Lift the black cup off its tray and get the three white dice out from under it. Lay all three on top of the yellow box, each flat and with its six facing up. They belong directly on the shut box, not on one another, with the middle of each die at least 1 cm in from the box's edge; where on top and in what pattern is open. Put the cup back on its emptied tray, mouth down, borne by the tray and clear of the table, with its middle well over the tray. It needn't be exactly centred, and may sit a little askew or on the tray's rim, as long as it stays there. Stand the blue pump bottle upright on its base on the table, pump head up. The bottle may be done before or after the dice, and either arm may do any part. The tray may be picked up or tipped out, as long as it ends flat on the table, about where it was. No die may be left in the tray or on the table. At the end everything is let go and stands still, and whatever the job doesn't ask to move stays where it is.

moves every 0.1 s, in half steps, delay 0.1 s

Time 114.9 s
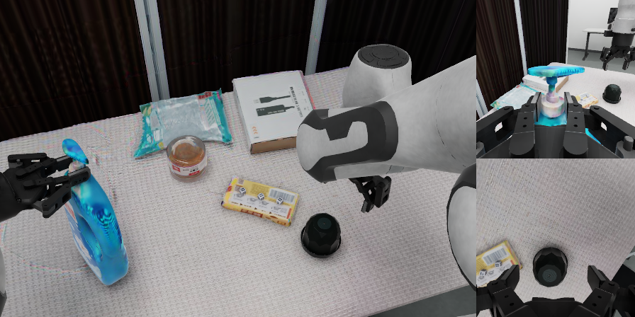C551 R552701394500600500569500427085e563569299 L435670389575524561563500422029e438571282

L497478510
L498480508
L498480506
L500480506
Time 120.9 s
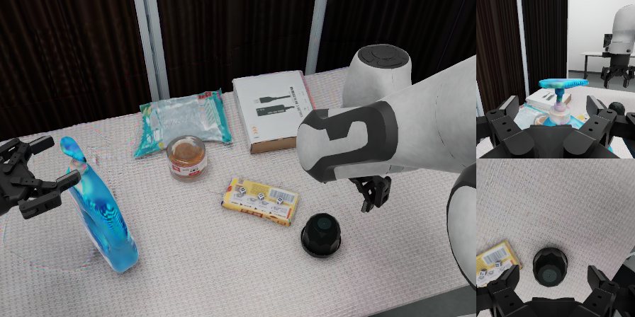C551 R552701394500600500569499427085e563569299 L430666390578506563563501422085e429573286

L437542424489502507500
L445542433491502508500
L464540447491504508500
L477540458491504510500
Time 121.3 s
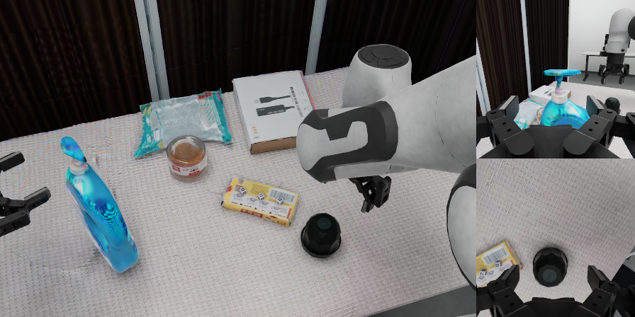C551 R552701394500600500569499427085e563569299 L419666381577506564564501423085e427573284

L492542470491506508500
L501542477491506508500
L506542481491506508500
L506544481491504508500
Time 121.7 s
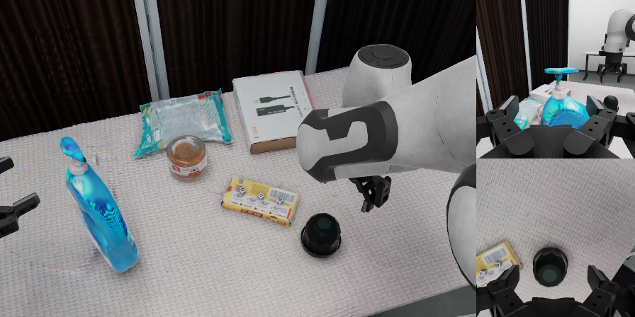C551 R552701394500600500569499427085e563569299 L418665379577506563563501423085e426573284

L506544481491504508500
L506544481491504508500
L506544481491504508500
L506544481491504508500
L502540486491502508500
L501532490494500505500
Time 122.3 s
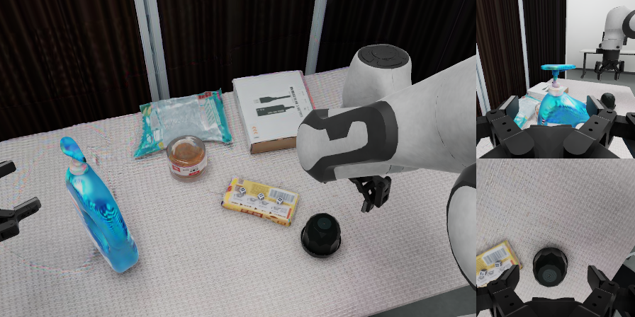C551 R552701394500600500569499427085e563569299 L418667378578509562562500422085e426573284

L502522494
L503516497
L503512497
L503512497
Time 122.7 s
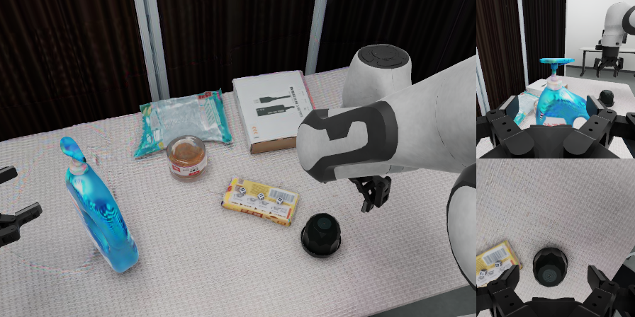C551 R552701394500600500569499427085e563569299 L418669377578509562562500421085e425573284

L503510497
L503510497
L503510497
L503510497
L503510497
L503510497
L502506499
L502504499
